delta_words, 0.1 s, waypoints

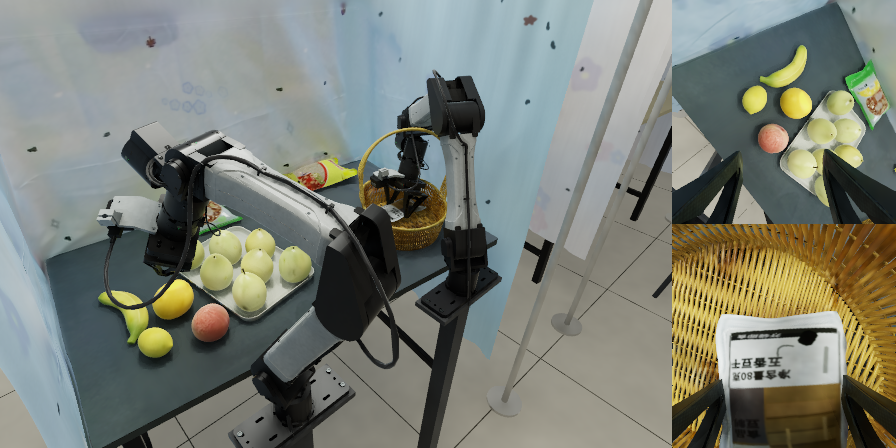R 171 683 1053, -23 94 -25, -42 14 90, 89. L -278 458 571, -45 84 30, -3 -35 94, 65. Camera 719, 0 58 82, 100 1 0

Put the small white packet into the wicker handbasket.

R up 2 near 2 tipaway 0 close 3 L right 0 tipaway 0 close 1
